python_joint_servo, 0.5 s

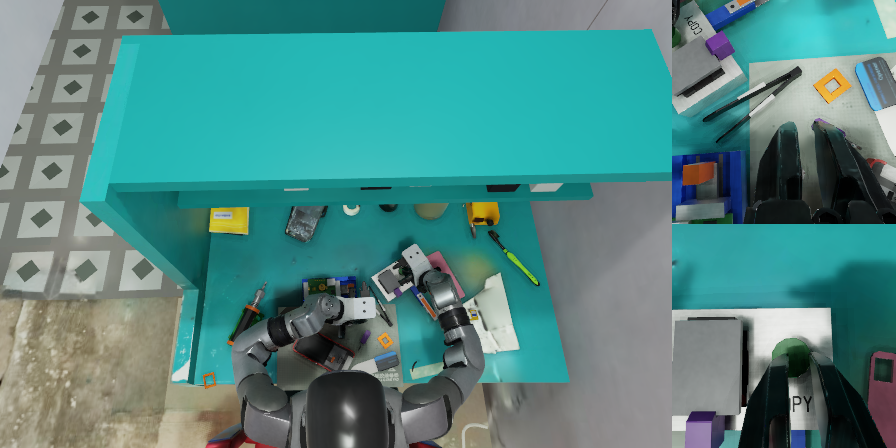R joints -40 -42 26 22 30 47 25, 356 -187 49, 49 30 -82, 53 -85 1, 11. L joints -51 26 -50 -18 -14 62 -45, 222 -62 108, -1 -63 -78, -100 6 -3, 10. Camera 9 27 1188, 39 -2 -92, -3 -100 1
right.servo_j([-0.701, -0.726, 0.458, 0.388, 0.519, 0.822, 0.440])
right.gripper.move(0.011)
left.servo_j([-0.890, 0.453, -0.879, -0.309, -0.243, 1.081, -0.792])
left.gripper.move(0.010)

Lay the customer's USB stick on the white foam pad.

right.servo_j([-0.211, -0.911, 0.214, 0.063, 0.625, 0.539, 0.458])
right.gripper.move(0.024)
